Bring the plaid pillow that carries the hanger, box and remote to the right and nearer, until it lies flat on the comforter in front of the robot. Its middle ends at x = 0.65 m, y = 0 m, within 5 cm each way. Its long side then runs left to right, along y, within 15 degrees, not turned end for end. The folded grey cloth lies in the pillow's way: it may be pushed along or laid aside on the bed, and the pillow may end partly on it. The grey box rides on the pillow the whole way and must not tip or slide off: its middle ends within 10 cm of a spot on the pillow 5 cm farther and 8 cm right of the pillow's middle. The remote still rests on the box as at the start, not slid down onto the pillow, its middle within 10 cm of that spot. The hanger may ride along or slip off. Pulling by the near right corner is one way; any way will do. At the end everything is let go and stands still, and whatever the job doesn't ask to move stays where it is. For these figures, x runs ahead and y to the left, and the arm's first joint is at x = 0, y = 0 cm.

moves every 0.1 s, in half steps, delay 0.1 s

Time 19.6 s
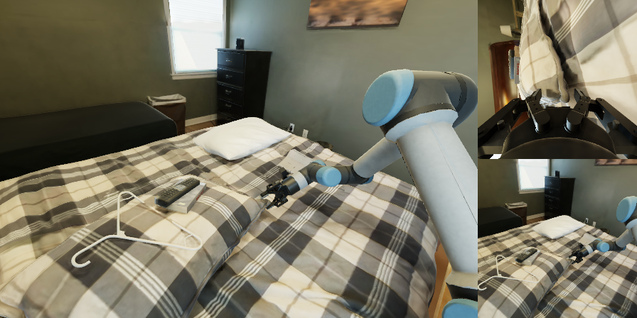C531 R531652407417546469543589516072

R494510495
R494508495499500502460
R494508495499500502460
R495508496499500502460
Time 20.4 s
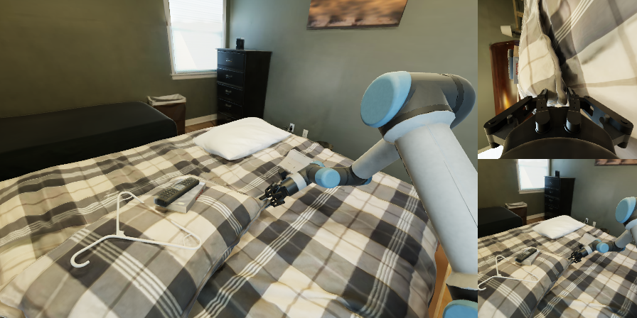C531 R530652406416545469542589516039

R500504497498500499461
R500502497498500499461
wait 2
R505502506
R513504517500498500490
R519504526500496500490
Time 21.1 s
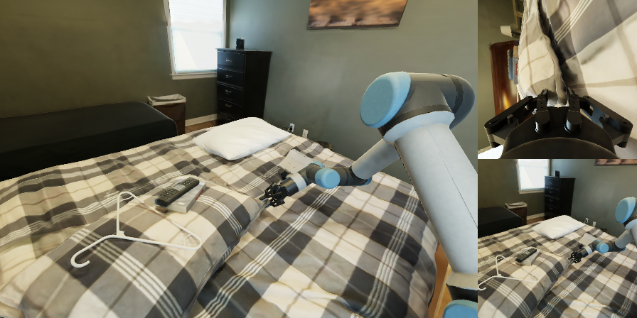C531 R530653406416545469542589515038

R523504534
R528504540500494500490
R531502542
R534502545
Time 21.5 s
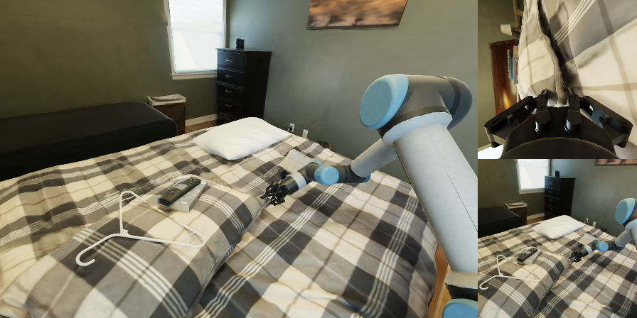C531 R532653410417545468542589516038

R536502543500496500490
R536500543500496500490
R537500544501494498490
R537500544
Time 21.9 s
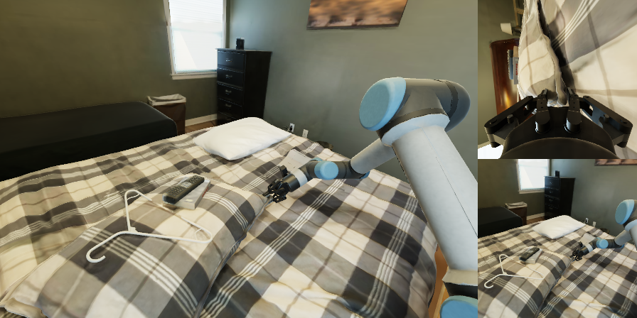C531 R535653414417544466541590517038

R536500543
R537500544501496498490
R538502542
R540502544500496500490
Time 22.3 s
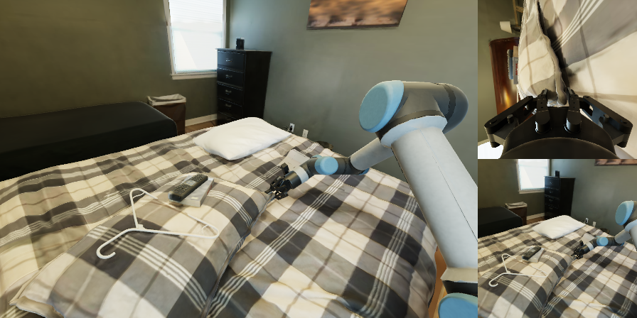C531 R538653419418545464541589518038

R540502541
R541500542
R542500540500496500490
R542500540
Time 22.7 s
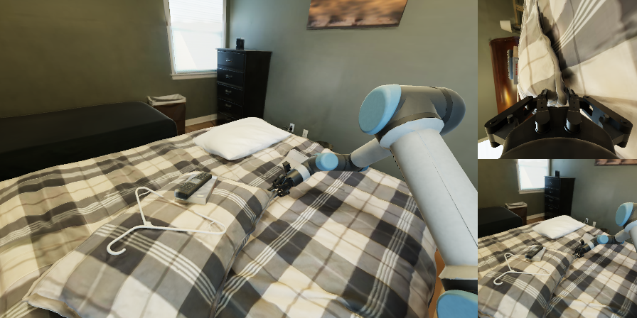C531 R542653423419545463541589518038

R542500540
R544500539
R545500537
R546500536
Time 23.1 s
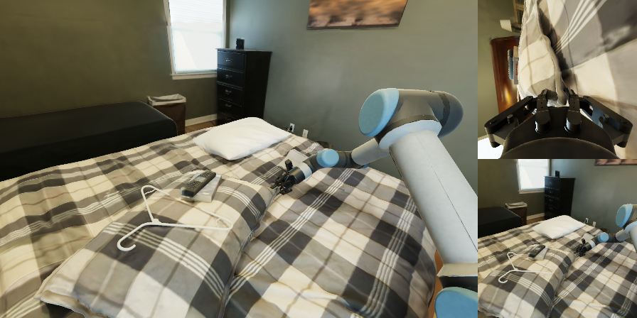C531 R546653428419544462540590519037

R546500536501498498490
R547500534
R547500534
R550500533
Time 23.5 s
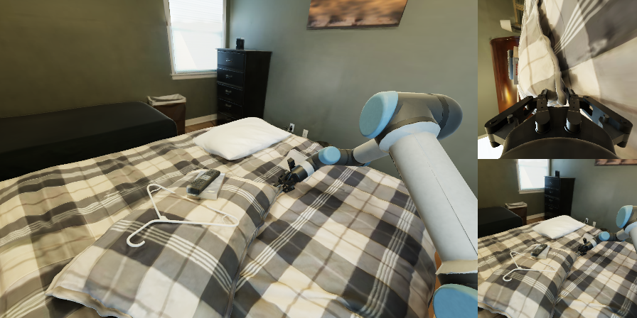C531 R550653431419545461540589519037

R549500531
R551500529
R552500527
R553500529
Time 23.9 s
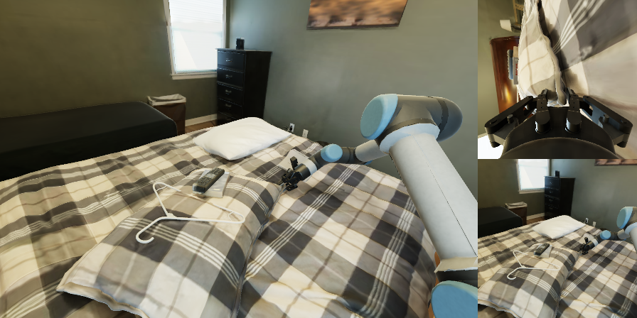C531 R555653435420545461540589519037

R553500526
R554500524
R555500523500502500490
R556500521
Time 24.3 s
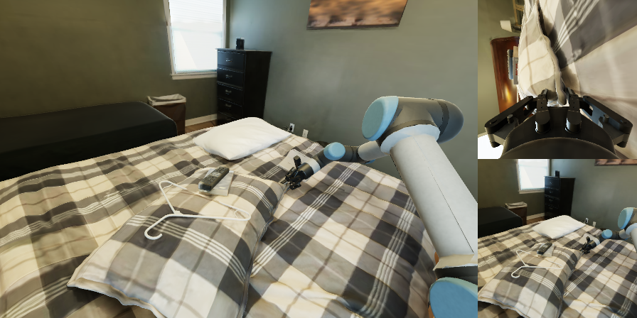C531 R560653437420545461540589519037

R555500520
R556500518500504500490
R557500516
R558500515501506498490
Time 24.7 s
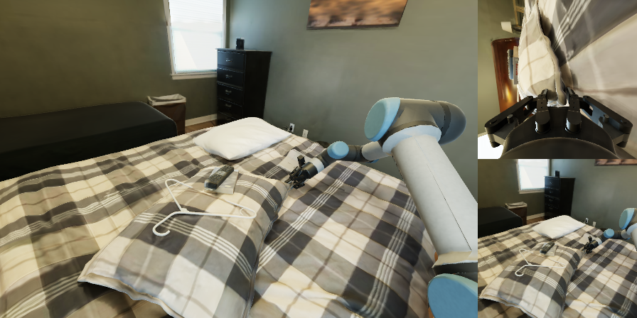C531 R565653439419545461540590519037

R557500514
R558500512
R557500509501506498490
R559498508
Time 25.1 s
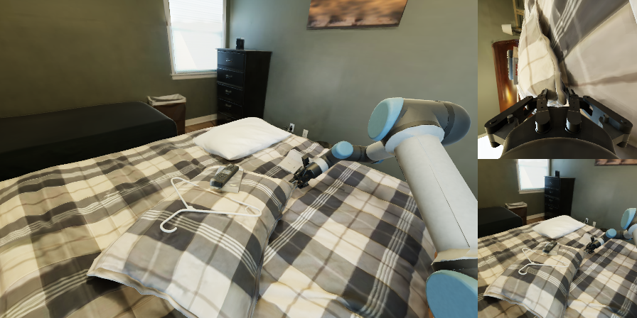C531 R571654441419545463541589518038

R559498508
R500500500500500500490
R500500500
R493500500
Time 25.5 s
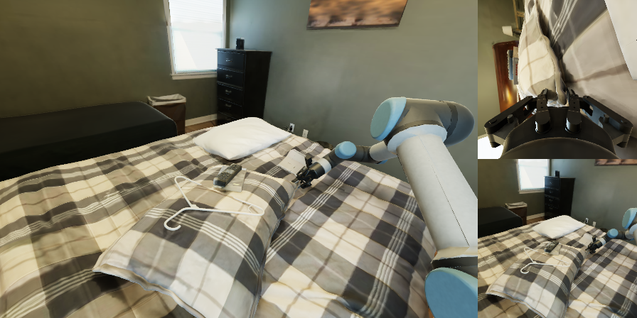C531 R574654441418545464541589518038

R496498499
R498498499
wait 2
R510494500
R520488502500502500490
R531484505
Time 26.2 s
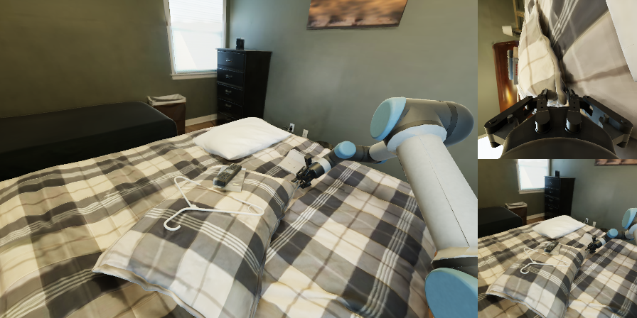C531 R573653441418545464541589518038

R540478506
R539478508
R543480509500504500490
R546482511
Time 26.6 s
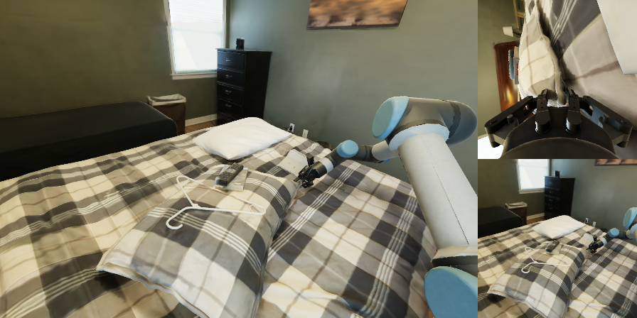C531 R576652441418544464541590517037

R552484513
R554484514
R557486514501504498490
R558488512
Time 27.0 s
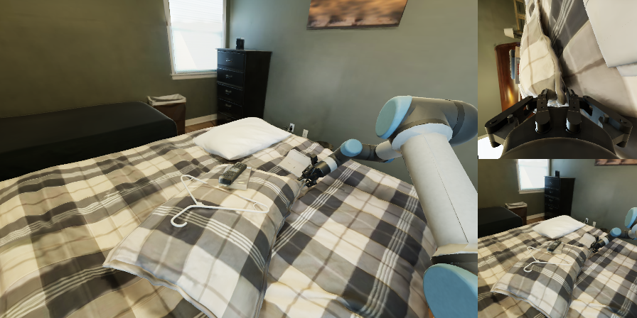C531 R581651442417544465541590516037

R559490510501506498490
R556490511503506500490
R557492509503506500490
R557492506503506500490
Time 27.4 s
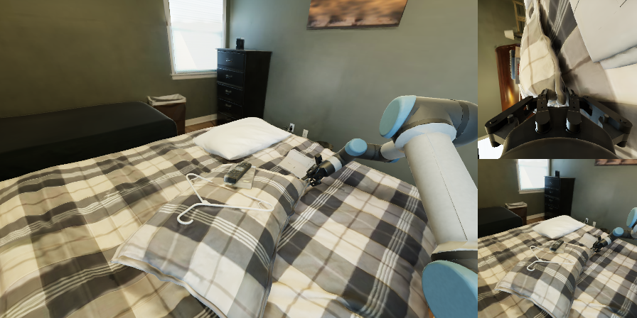C531 R587651443417544466541590516037

R558492505501506498490
R556492504
R558492502501506498490
R557492499501506498490
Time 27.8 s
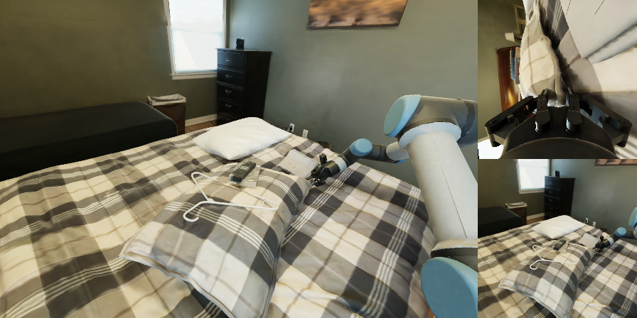C531 R592651443416544468542590515036

R558492498500506500490
R557492496502506501490
R558494495503508500490
R557494492503508500490
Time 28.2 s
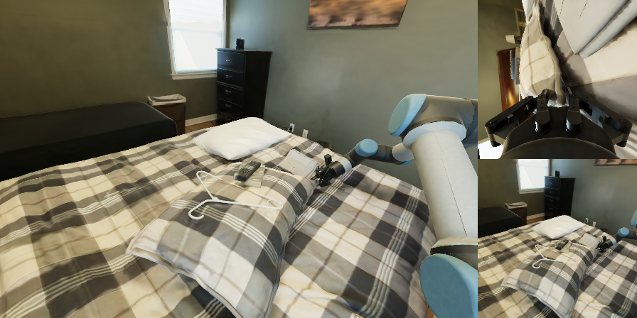C531 R598651443415544470542590514036

R557494489501508498490
R555492488501508498490
R554492487501508498490
R553492484501508498490
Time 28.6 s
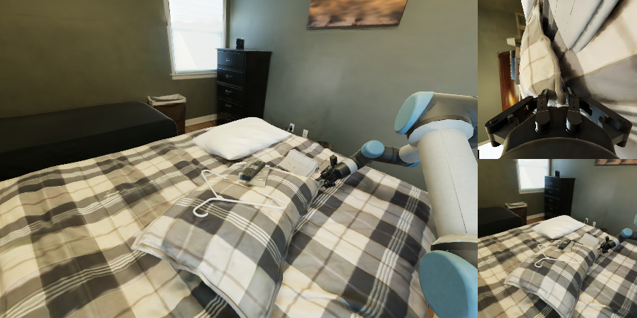C531 R603651441415544473542590513036

R554492483501508498490
R553494481501508498490
R551494480503510500490
R552496479503510500490
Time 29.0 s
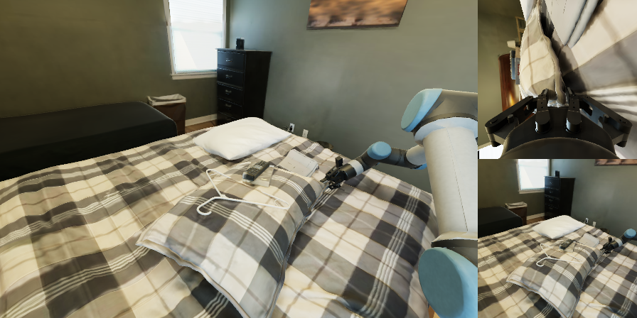C531 R609651439414544475543590511036

R551496477503510500490
R548496478503510500490
R548496475501510498490
R548496475501510498490
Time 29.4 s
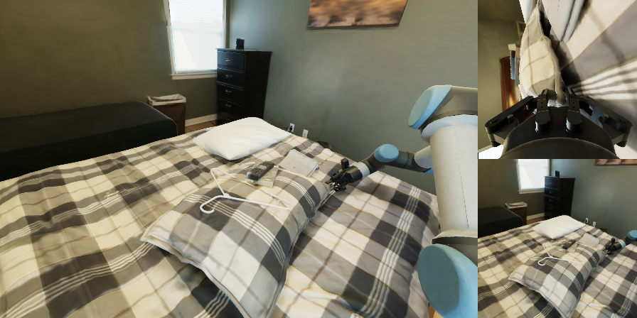C531 R613651436413544479543590510036

R547496472501510498490
R546496474501510498490
R545496471501510498490
R544496470501510498490
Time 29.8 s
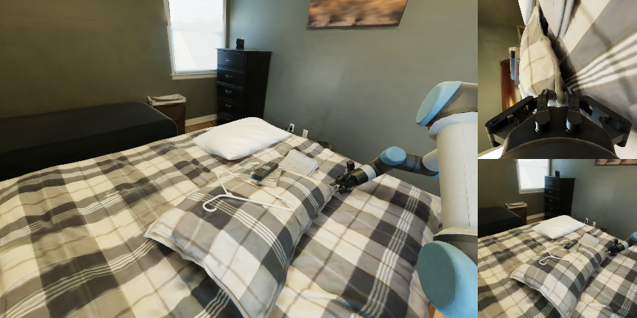C531 R618651433412544482544590508036

R542496469503510500490
R542496469503510500490
R535496476503508500490
R531496478501508498490
